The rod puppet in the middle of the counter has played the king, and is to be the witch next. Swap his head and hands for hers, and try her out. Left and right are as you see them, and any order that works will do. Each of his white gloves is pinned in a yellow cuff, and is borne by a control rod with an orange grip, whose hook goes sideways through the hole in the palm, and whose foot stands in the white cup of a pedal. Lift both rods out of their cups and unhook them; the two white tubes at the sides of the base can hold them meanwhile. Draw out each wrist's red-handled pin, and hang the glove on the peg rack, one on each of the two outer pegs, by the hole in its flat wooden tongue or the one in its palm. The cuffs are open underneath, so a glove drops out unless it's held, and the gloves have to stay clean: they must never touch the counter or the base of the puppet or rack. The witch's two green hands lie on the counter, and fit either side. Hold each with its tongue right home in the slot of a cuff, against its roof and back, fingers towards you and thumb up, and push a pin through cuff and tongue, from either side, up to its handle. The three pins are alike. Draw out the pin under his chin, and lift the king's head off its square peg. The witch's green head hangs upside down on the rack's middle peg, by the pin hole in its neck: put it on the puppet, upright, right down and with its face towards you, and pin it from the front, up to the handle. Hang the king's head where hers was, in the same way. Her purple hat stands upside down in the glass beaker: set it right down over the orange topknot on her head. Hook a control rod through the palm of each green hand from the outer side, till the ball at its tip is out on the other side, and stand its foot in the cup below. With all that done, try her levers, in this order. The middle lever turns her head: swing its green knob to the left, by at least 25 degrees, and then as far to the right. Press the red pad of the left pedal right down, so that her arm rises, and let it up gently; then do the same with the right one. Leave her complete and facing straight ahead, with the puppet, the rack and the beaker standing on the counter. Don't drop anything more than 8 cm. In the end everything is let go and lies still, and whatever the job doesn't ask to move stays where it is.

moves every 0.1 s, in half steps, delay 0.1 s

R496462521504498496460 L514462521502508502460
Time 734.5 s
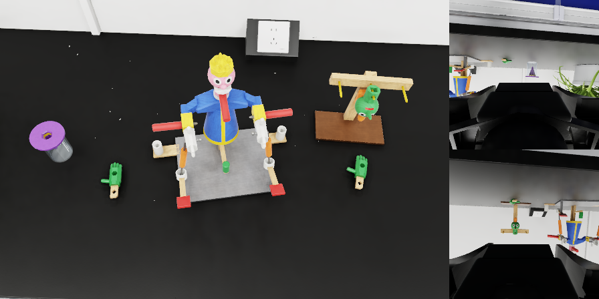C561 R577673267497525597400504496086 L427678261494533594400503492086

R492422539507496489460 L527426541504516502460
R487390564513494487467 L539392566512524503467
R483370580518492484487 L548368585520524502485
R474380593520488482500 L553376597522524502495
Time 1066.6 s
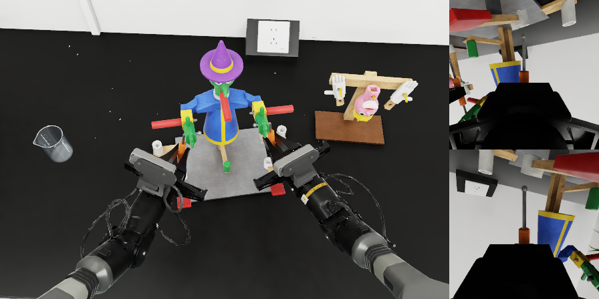C561 R529668354454513588413515453013 L486669347534520592408487537013

R496496500 L504494502
R496496500 L502494502
R496498500 L502494502
R496498500 L502496502
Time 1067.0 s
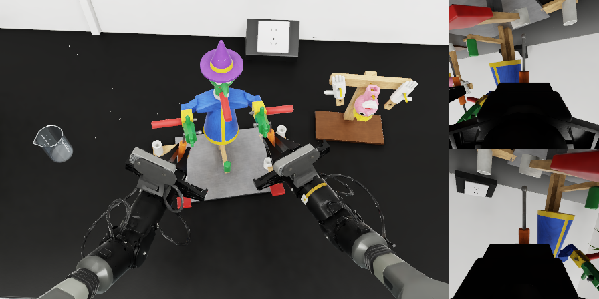C561 R529668354454512588413513453013 L486669347534519592408487537013

R498496500 L502496502
L502496500
hold
hold
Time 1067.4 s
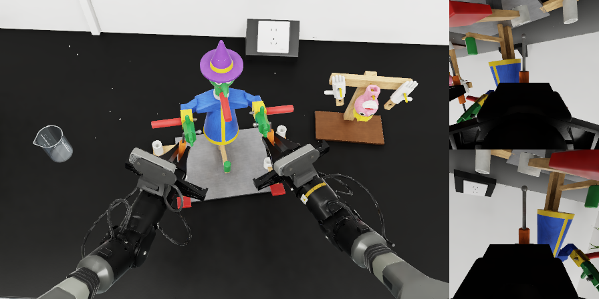C561 R529668354454512588413513452013 L487669347534518592408487537013

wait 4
R500504498 L502504500
R500506498 L502508500
R500516498 L502516498
R502524498 L502522498
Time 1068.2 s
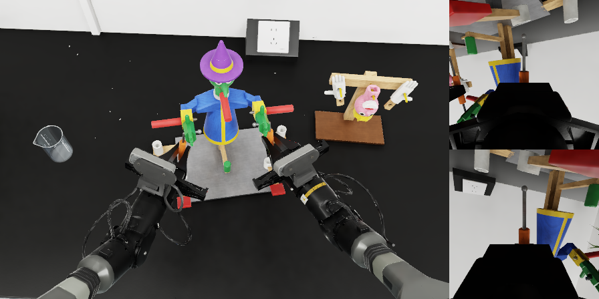C561 R529668354453511588413513452013 L487669347534517592408487536013

R502528498 L502528496
R504524498 L502528496
R504526498 L499530494
R504530498 L499532494
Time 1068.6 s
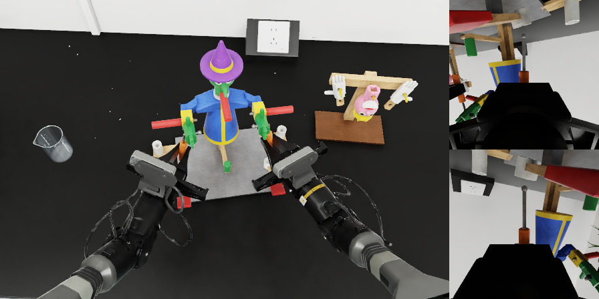C561 R528669354453510587413513452013 L487670347534516593408488536013

R504532498 L499534494
R506532497 L502532496
R506528497 L500526496
R506522497 L500522496
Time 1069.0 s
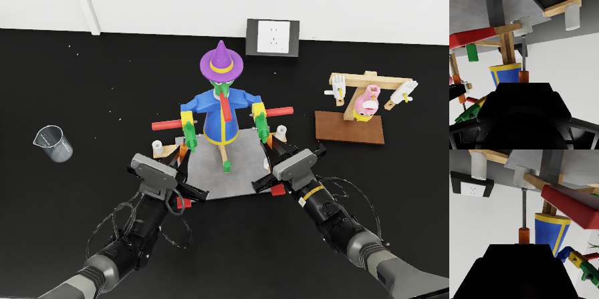C561 R528672354452509588413512452013 L487672347534515593408488536013

R504518498 L499520494496502504490
R504518496 L499520494496502504490
R504518498 L500520496496502504490
R504518498 L500514496
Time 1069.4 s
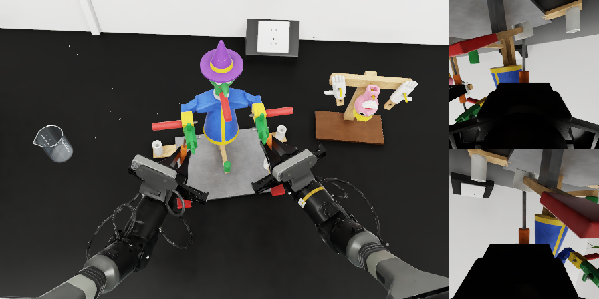C561 R528672354453510588413512452013 L487674347534516593408488536013

R504514498 L500506498
R504508498
R502504500
hold
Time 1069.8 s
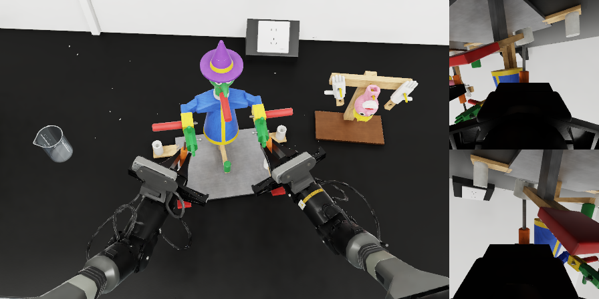C561 R529674353453511587413513452013 L487675347535517592408488537013

hold
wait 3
R500500500500500500524 L500500500500500500523
R500500500500500500524 L500502500500500500523
R500500500500500500517 L500500500500500500517
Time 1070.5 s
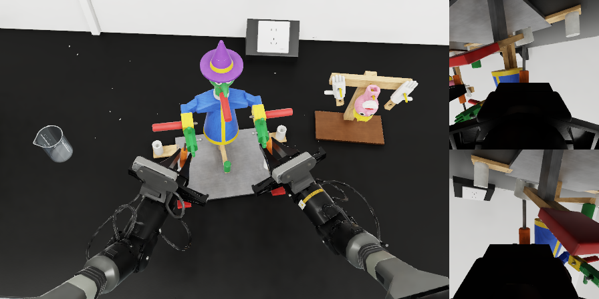C561 R529674354453511588413513452026 L487675347535517592408487537025

hold
hold
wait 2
R514500480 L490498481
R526498463 L481496460
